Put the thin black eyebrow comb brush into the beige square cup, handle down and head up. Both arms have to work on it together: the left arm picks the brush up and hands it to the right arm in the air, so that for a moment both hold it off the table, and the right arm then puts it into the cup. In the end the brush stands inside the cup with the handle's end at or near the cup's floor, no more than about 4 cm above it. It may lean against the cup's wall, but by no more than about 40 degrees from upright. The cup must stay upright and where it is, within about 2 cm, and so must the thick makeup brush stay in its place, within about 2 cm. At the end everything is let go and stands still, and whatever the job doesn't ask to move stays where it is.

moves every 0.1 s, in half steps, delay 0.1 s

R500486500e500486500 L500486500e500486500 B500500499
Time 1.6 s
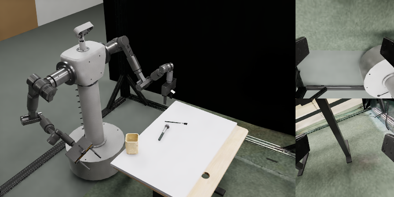C534 R418851582577539450438530428094e300829676 L546847752498600499446498416094e503820787 E500536

R500470500e499472498 L498474504e498474501
R500462500e502470499 L498466504e500468500
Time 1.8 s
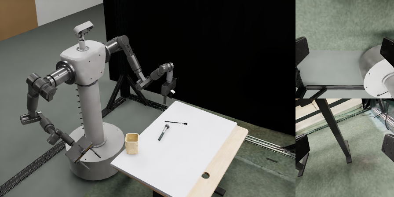C534 R418850581577539450438531428094e300827676 L546846752498600499446498416094e503818787 E500536

R502464499e502468499 L499468506e499468503
R502464499e499466498 L499468506e499468503
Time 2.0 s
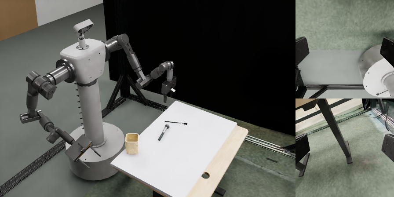C534 R418846581577539450438530428094e300824676 L546842752498600499446498416094e503815787 E500536

R501464502e499466498 L498468504e498468501
R501464502e499466498 L496468505e498468501
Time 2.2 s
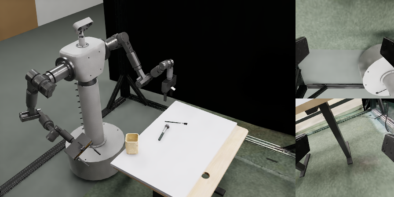C534 R418843581577539450438530428094e300820676 L546839752498600499446498416094e503811787 E500536

R500464500e499466498 L497468507e498466504
R500464500e499464498 L499468506e499466503
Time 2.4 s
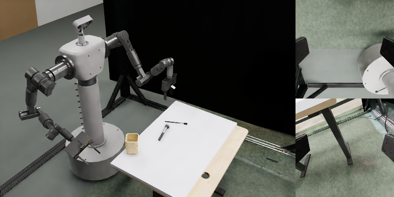C534 R418840581577539450438530428094e300817676 L546835752498600499446498416094e503808787 E500536

R500464500e499466498 L498468504e498466501
R502462499e501466497 L498468504e498466501
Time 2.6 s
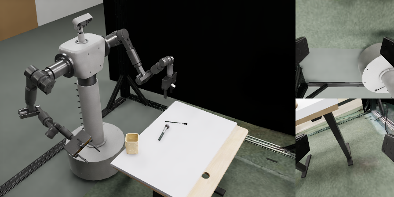C534 R418836581577539450438530428094e300813676 L546832752498600499446498416094e503804787 E500536

R503462501e501466497 L499468506e498466501
R500464500e499466498 L497466507e499466503
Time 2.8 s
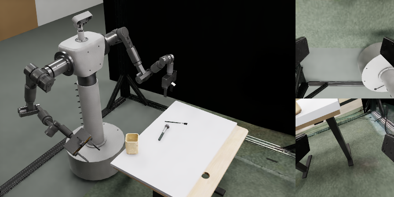C534 R418832581577539450438530428094e300810676 L546828752498600499446498416094e503801787 E500536

R500464500e499466498 L496466505e499466503
R500464500e499466498 L498468504e498466501
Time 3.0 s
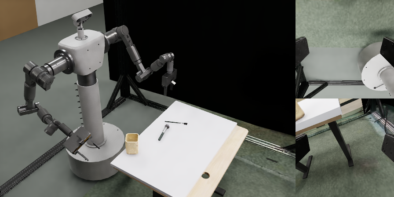C534 R418829581577539450438530428094e300806676 L546825752498600499446498416094e503797787 E500536

R500464500e499466498 L498468504e498466501
R502464499e501466497 L498468504e499466503
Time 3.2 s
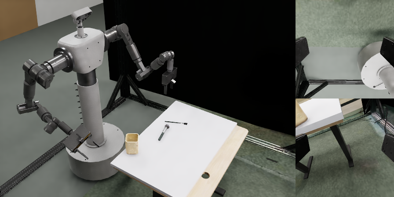C534 R418825581577539450438530428094e300803676 L546821752498600499446498416094e503794787 E500536

R502462499e501466497 L499468506e499466503
R501462502e499464498 L499468506e498466501
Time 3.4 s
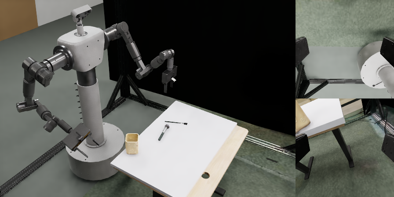C534 R418822581577539450438530428094e300799676 L546818752498600499446498416094e503790787 E500536

R501464502e499464498 L496468505e498466501
R500464500e499466498 L496468505e498468501
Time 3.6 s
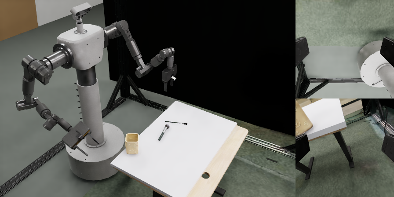C534 R418818581577539450438530428094e300796676 L546814752498600499446498416094e503787787 E500536

R500464500e499466498 L498468504e498466501
R502464499e501466497 L499468506e499466503
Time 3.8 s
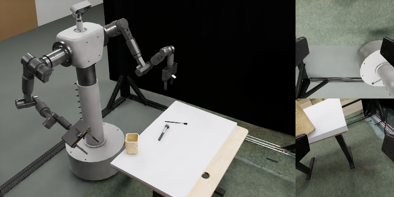C534 R418815581577539450438530428094e300792676 L546811752498600499446498416094e503783787 E500536

R502462499e501466497 L499466506e499466503
R500462500e499466498 L498466504e498466501
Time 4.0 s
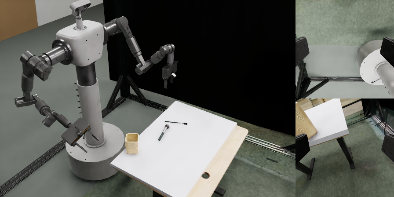C534 R418811581577539450438530428094e300789676 L546807752498600499446498416094e503780787 E500536

R500468500e499470498 L498472504e498470501
R500482500e499484498 L496486505e499486503
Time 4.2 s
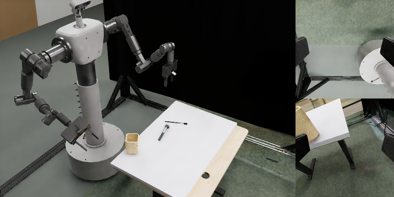C534 R418808581577539450438530428094e300786676 L546804752498600499446498416094e503777787 E500536

R501494502e499494498 L497498507e499496503
Re501500497 L499502506e498500501
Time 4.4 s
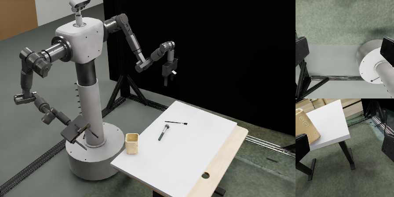C534 R418807581577539450438530428094e300784676 L546802752498600499446498416094e503775787 E500536

Re501500497 L498502504e498500501
R502496499e501500497 L498502504e498500501
R502496499 L498500504
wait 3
B502500494
B504500489
B506500484
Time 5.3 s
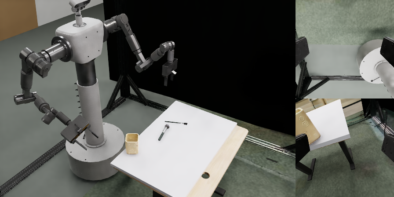C534 R418807581577540450438530428094e300784676 L546802752498600499446498416094e503775786 E500536

B507500482
B507500480
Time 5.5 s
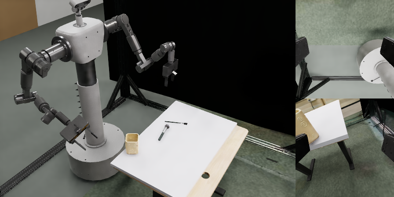C534 R416807581576540449437530429094e300784677 L547802749498600499445498417094e505775785 E500536

B507500480
B507500480
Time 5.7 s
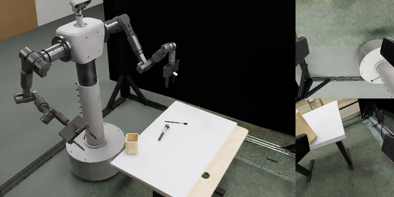C534 R414807580575540447435530430094e300784678 L548802746498600499443498418094e506775782 E500536

B507500480
B507500480
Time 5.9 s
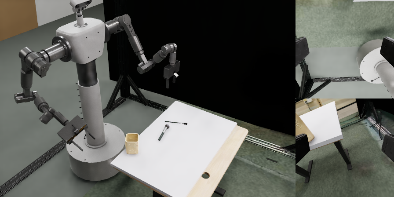C534 R412807579574540446434530431094e300784680 L549802742498600499442498419094e508775779 E500536

B508500480
B508499479
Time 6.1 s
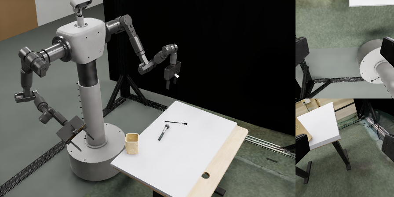C534 R410807578573540445433530433094e299784681 L550802739498600500440498420094e510775777 E500536

B508499479
B508499479
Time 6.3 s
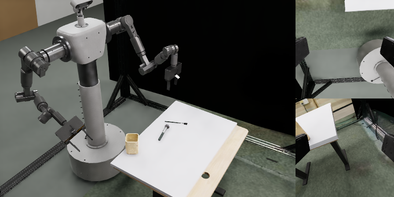C534 R408807577572540443431530434094e299784682 L551802735498600500439498421094e512775774 E500536

B507499480
B507499480
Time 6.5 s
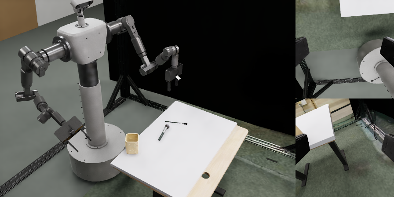C534 R406807576571540442430530435094e299784684 L552802731498600500437498422094e514775771 E500536

B507499480
B508499480
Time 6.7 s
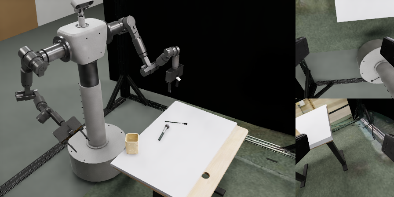C534 R404807575570540440429530437094e299784685 L553802728498600500436498423094e515775768 E500536

B508499480
B508499480
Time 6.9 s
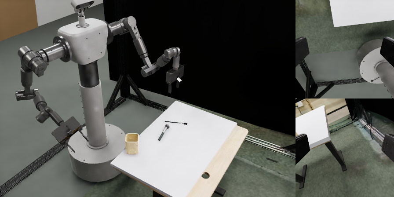C534 R402807575569540439428530438094e299784686 L554802724498600500434498425094e517775765 E500536

B507499480
B507499479
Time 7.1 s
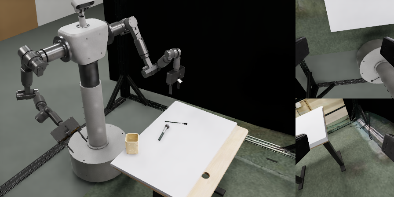C534 R400807574568540438426530439094e299784687 L555802721498600500433498426094e518775762 E500536

B505500485
B504500490
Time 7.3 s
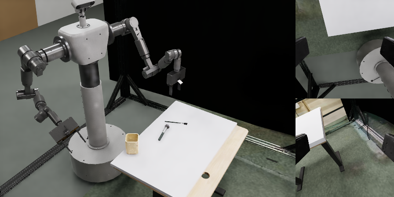C534 R398807573566540437425530441094e299784688 L555802717498600500432498427094e519775759 E500536

B502500495
hold
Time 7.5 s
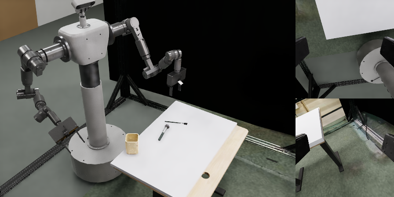C534 R397807573566540436425530442094e299784689 L556802715498600500431498428094e520775758 E500536

hold
hold
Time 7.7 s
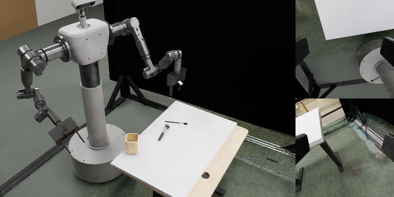C534 R396807573566540436425530442094e299784689 L556802715498600500431498428094e520775757 E500536

hold
L501502475500492500500
L503506451500484500500
L502508415499476499492
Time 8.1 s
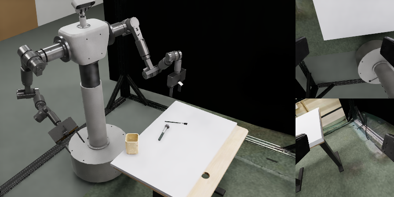C534 R396807573566540436425530442094e299784689 L555803712497600500434498425094e519774755 E500536

L501510388500468497492
L500510378501466499492
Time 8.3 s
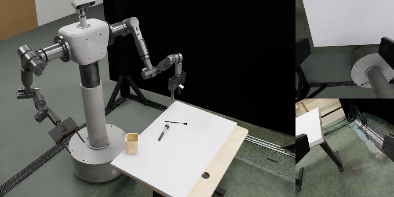C534 R396807573566540436425530442094e299784689 L556805702498600500443499418088e518772748 E500536

L500510378500466500493
L500508378499466499492
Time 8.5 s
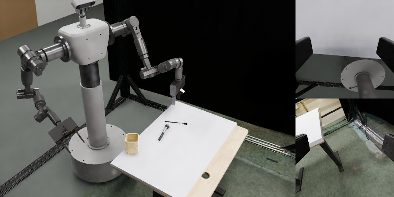C534 R396807573566540436425530442094e299784689 L556806689498600501455500411083e516767739 E500536

L501508380500466497493e500438434
L501506391500470497493e511434445
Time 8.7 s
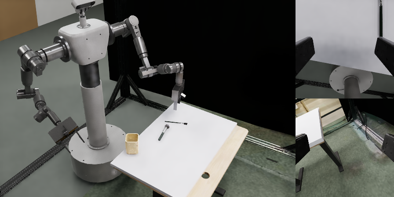C534 R396807573566540436425530442094e299784689 L556808675499600500468500405078e515761731 E500536

L501504405499476499495
L500502436500484500500
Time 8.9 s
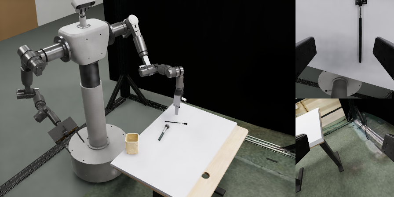C534 R396807573565540436425530442094e299784689 L556809664499600500478500402074e515755725 E500536

L501498463500490500500
L500498483
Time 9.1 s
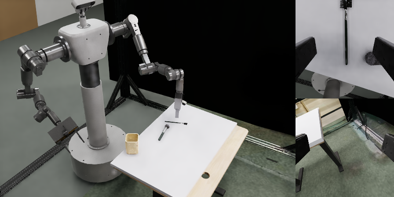C534 R396807573565540436424530442094e299784690 L555809658499600500483500401073e515750721 E500536

L500498494e511496506
Le510500507
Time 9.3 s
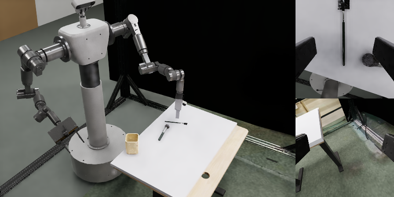C534 R396807573565540436424530442094e299784690 L556809657499600500484500401073e516749720 E500536

hold
hold
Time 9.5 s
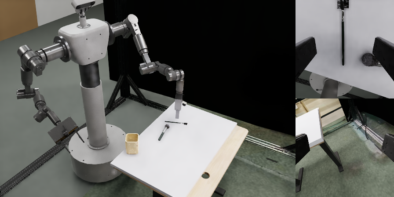C534 R396807573565540436424530442094e299784690 L556809657499600500484500401073e517748721 E500536

hold
hold
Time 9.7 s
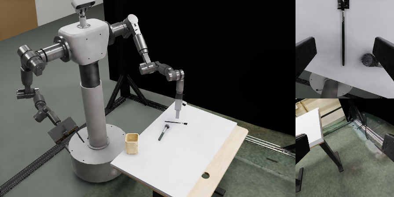C534 R396807573565540436424530442094e299784690 L556809657499600500485500401073e517748721 E500536

hold
L491514503500500500488
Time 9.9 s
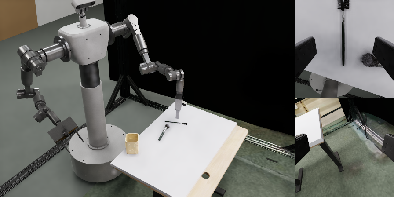C534 R396807573565540436424530442094e299784690 L556809657499600500485500401073e517749721 E500536

L486528505500502500488
L477548508500502500473
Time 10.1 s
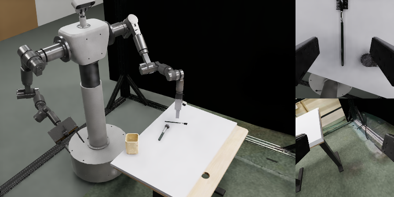C534 R396807573565540436424530442094e299784690 L555810657500600500485500401064e516750721 E500536

L471562511500500500476
L479560509500500500485e502534528
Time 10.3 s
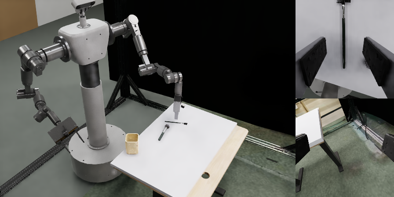C534 R396807573565540436424530442094e299784690 L553816658500600500484500401044e514754723 E500536

L486552505500500500490e512522527
L494534506500500500495
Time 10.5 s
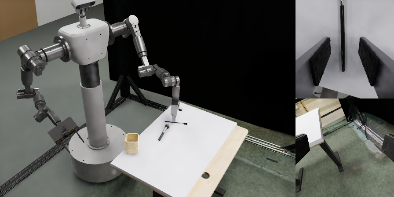C534 R396807573565540436424530442094e299784690 L550823658500600500484500401034e514757725 E500536

L497518503
L499508501
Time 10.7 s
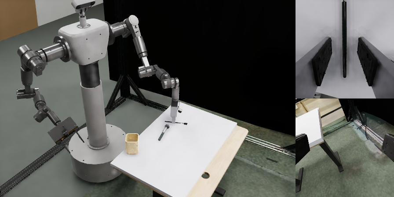C534 R396807573565540435424530442094e299784690 L550826658500600499484499401032e514759727 E500536

hold
hold
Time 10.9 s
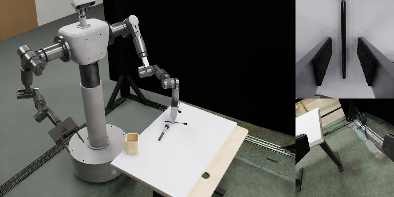C534 R396807573565540435424530442094e299784690 L550826658500600499484499401031e514759727 E500536

hold
L500500500
L501502499
L500504500
L500502500500500500493
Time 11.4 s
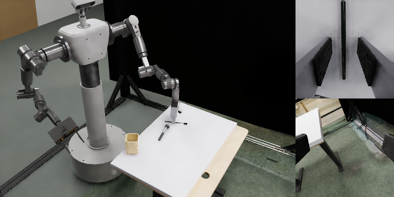C534 R396807573565540435424530442094e299784690 L550827658500600499484499401031e514759727 E500536

L499502499500500500493e520494509
L500504500e521494510
